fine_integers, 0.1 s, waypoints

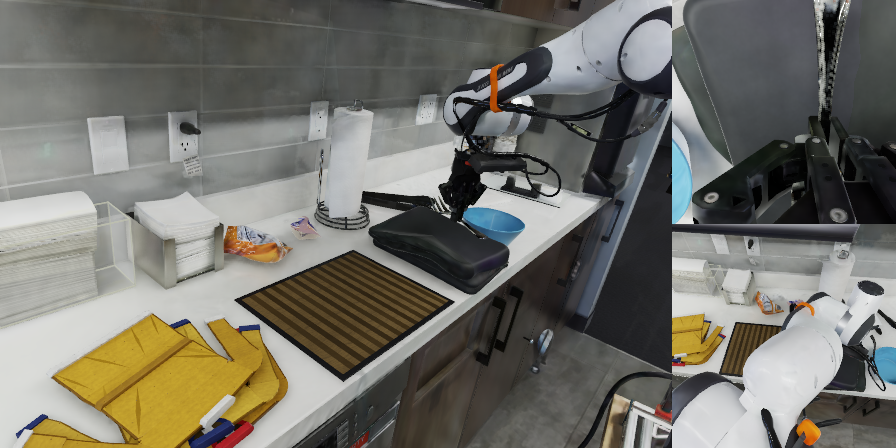R 534 -394 130, -2 0 -100, 48 88 -1, 10. Camera 181 638 538, 52 -75 -41, -79 -60 11
53404,-39447,13017,-7715,-30236,4,1005

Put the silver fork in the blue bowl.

54860,-49639,14017,-7258,-30496,55,26
